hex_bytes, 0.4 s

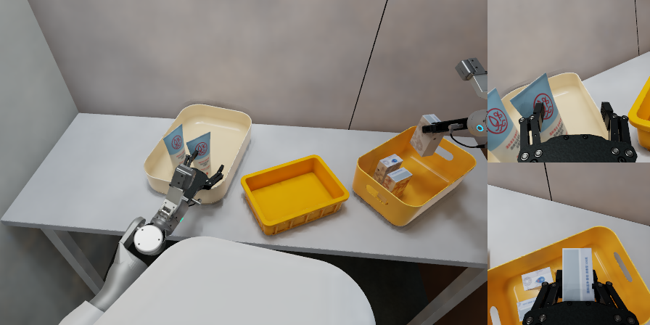R 492 553 655, -13 71 69, 98 0 19, 31. L -98 628 608, 44 -9 89, 87 29 -40, 72. Camera 769, 0 72 69, 100 0 0

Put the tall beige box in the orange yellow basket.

79D961859794803874A9A800800800800800800000
